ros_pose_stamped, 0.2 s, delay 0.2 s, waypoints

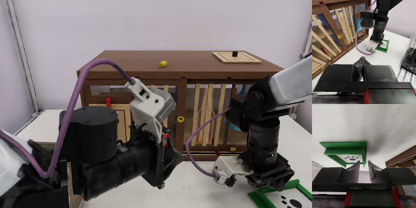R 268 -275 33, 5 -17 -98, 96 27 0, 28. L 200 -29 165, 66 -75 -9, -75 -66 -1, 0. Camera -145 6 425, 92 2 -40, 2 -100 0
right_pose: {position: {x: 0.2681, y: -0.2749, z: 0.0335}, orientation: {x: 0.601, y: 0.795, z: -0.051, w: 0.070}}
right_gripper: {position: 0.0281}
left_pose: {position: {x: 0.2001, y: -0.0287, z: 0.1647}, orientation: {x: 0.670, y: -0.307, z: 0.618, w: 0.274}}
left_gripper: {position: 0.0000}

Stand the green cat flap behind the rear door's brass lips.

right_pose: {position: {x: 0.2669, y: -0.2764, z: 0.0228}, orientation: {x: 0.599, y: 0.796, z: -0.054, w: 0.069}}
right_gripper: {position: 0.0277}
left_pose: {position: {x: 0.2001, y: -0.0285, z: 0.1642}, orientation: {x: 0.672, y: -0.305, z: 0.617, w: 0.273}}
